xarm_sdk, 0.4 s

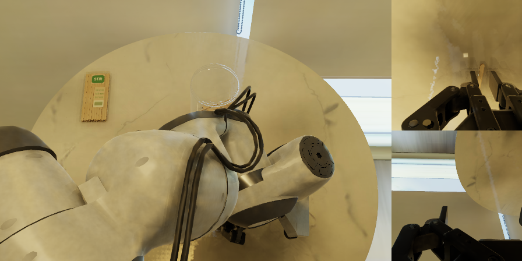R 342 -362 376, 45 1 -89, -1 100 1, 87. L 332 -55 21, 4 36 -93, -99 11 0, 21. Camera -3 -2 958, 51 0 -86, 0 -100 0
right.set_servo_cartesian([341.9, -361.6, 376.2, 179.7, 27.0, -179.6])
right.set_gripper_position(849)
left.set_servo_cartesian([331.9, -55.2, 21.3, 180.0, 21.3, -96.3])
left.set_gripper_position(207)

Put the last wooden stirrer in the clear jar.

right.set_gripper_position(850)
left.set_servo_cartesian([331.1, -53.6, 21.7, 180.0, 21.3, -96.5])
left.set_gripper_position(214)
